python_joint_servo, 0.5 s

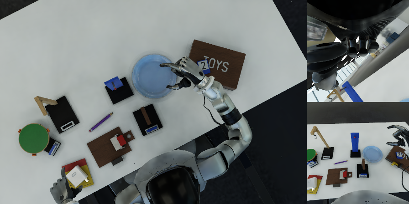R joints -5 -50 0 -15 10 -8 12, 310 -127 247, 21 94 -26, -88 6 -48, 66, tips -12 -52 139, -14 -134 135, 5 -76 88, 19 -80 86, 30 -85 75. L joints 54 36 39 -12 29 -21 -23, 111 341 58, 10 -26 -96, 94 33 1, 80, tips -12 51 137, -13 149 129, 7 79 84, 22 81 85, 36 82 77. Camera 183 -22 1339, 6 -3 -100, -40 -92 0
right.servo_j([-0.083, -0.868, -0.002, -0.264, 0.177, -0.135, 0.212])
right.gripper.move(0.066)
right.move_thumb(-0.012, -0.052, 0.139)
right.move_index(-0.014, -0.134, 0.135)
right.move_middle(0.005, -0.076, 0.088)
right.move_ring(0.019, -0.080, 0.086)
right.move_little(0.030, -0.085, 0.075)
left.servo_j([0.942, 0.633, 0.687, -0.206, 0.499, -0.368, -0.402])
left.gripper.move(0.080)
left.move_thumb(-0.012, 0.051, 0.137)
left.move_index(-0.013, 0.149, 0.129)
left.move_middle(0.007, 0.079, 0.084)
left.move_ring(0.022, 0.081, 0.085)
left.move_little(0.036, 0.082, 0.077)

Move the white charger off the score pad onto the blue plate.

right.gripper.move(0.070)
right.move_thumb(-0.012, -0.053, 0.139)
left.servo_j([0.953, 0.624, 0.694, -0.206, 0.510, -0.366, -0.399])
left.gripper.move(0.084)
